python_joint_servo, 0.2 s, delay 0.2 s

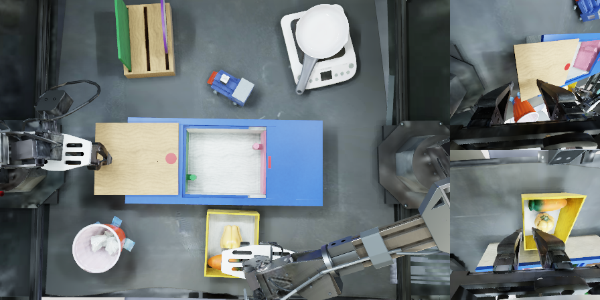R joints 25 19 4 0 65 -61, -181 -73 68, 0 2 -100, 4 100 2, 21. L joints 5 -41 58 -2 51 -83, 8 258 118, 0 -36 -93, -3 -93 36, 50. Camera -17 -1 848, 6 -1 -100, 0 -100 1
right.servo_j([0.433, 0.335, 0.064, -0.008, 1.130, -1.070])
right.gripper.move(0.021)
left.servo_j([0.094, -0.708, 1.020, -0.029, 0.888, -1.449])
left.gripper.move(0.050)

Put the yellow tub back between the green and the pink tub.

right.servo_j([0.431, 0.353, 0.084, -0.003, 1.115, -1.075])
right.gripper.move(0.000)
left.servo_j([0.099, -0.687, 1.020, -0.021, 0.894, -1.455])
